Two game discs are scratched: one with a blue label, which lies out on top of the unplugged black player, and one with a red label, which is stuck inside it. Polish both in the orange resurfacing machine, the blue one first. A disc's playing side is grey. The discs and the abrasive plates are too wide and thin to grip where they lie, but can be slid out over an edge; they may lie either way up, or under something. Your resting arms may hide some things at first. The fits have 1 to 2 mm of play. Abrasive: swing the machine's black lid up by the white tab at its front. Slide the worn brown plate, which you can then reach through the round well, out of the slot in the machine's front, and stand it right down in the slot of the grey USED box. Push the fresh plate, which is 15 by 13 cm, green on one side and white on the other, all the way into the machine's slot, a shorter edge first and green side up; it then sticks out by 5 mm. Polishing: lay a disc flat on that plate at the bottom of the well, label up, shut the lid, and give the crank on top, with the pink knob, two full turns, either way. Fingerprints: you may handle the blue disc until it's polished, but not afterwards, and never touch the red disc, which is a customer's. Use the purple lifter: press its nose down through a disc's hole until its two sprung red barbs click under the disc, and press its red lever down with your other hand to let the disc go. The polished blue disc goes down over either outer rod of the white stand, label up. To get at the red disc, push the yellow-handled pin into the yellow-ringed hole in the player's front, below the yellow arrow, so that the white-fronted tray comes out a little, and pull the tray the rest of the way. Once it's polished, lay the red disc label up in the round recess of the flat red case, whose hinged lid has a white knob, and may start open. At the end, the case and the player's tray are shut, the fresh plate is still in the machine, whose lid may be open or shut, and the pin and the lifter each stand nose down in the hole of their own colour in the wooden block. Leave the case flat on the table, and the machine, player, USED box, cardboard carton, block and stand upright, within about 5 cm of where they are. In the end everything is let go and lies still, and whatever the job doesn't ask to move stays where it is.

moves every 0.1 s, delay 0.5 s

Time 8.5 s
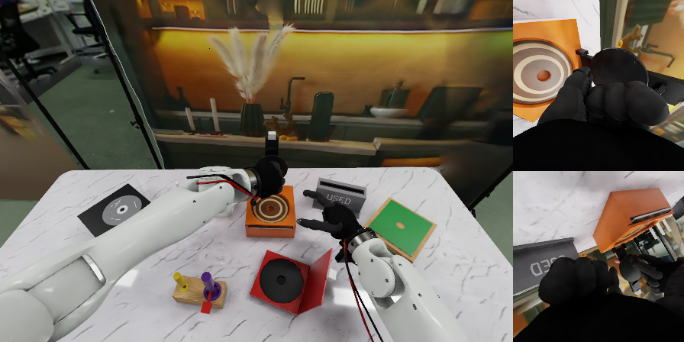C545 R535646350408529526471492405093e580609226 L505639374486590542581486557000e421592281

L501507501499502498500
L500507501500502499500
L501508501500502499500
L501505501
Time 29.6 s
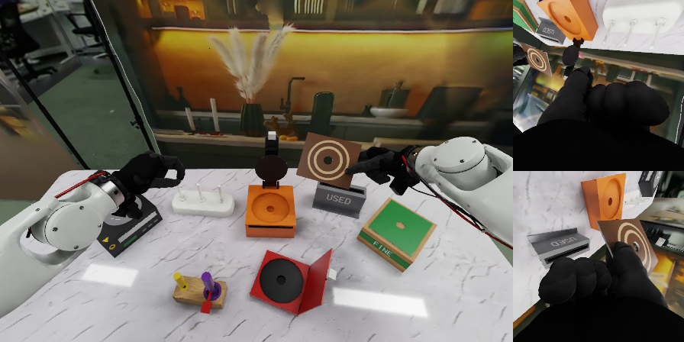C545 R562611368402517512479432429002e611569259 L450602349583555510485505599000e377580235

R502495507502494483500 L480511486487500487500
R500495506502494483500 L480512488486501487500
R499495506502494482500 L482513488486502487500
R498496506501494482500 L482513489487502488500
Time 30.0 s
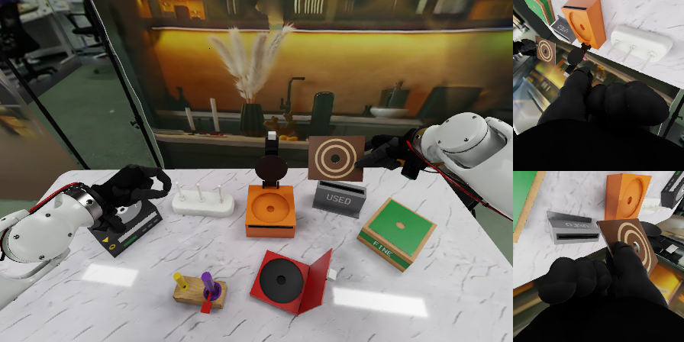C545 R567609372408539501474440424002e609566265 L443604342592538504485526595000e374575227

R498496506501494483500 L482513489487502487500
R498496506502494483500 L482512489487502487500
R498497505502494482500 L482513489487502487500
R498497505501494482500 L483513489487503486500
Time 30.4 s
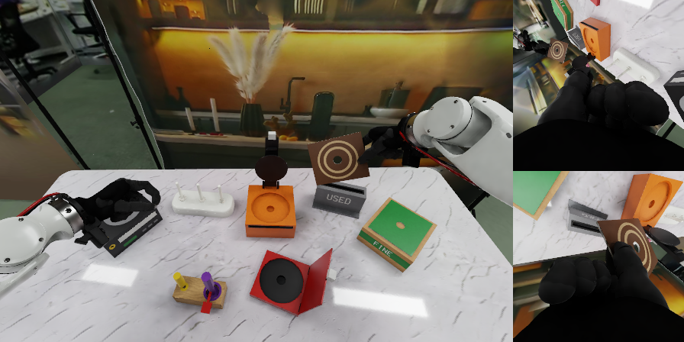C545 R569609375422563495465450421002e607563270 L437607336598518495495546588000e373574223

R498497505501493482500 L483513489487503486500
R498497506502493482500 L489508495493501493500
R498497505502494483500 L495504500
R498498504501494483500
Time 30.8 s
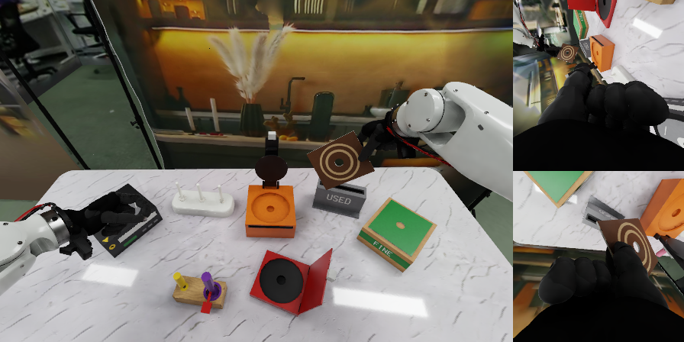C545 R570609376442581490460462417002e605560275 L431612330599497489510562578000e374574223

R498498505501494482500
R498498505501494482500
R498499505501493482500
R499499505501493482500
